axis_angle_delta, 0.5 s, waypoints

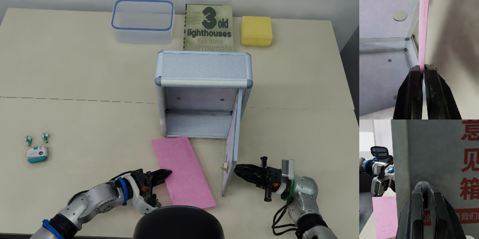R 263 -131 143, 18 94 30, 98 -18 -3, 5. L 276 36 74, 45 -82 -36, -25 27 -93, 1. Camera 2 3 870, 48 0 -88, 0 -100 0

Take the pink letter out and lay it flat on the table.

right position: 0.0 0.0 0.1; rotation: -0.39 0.38 -0.84 0.4; gripper: 0.0
left position: 0.0 -0.4 -2.4; rotation: 0.68 -0.58 -0.45 10.5; gripper: 0.0
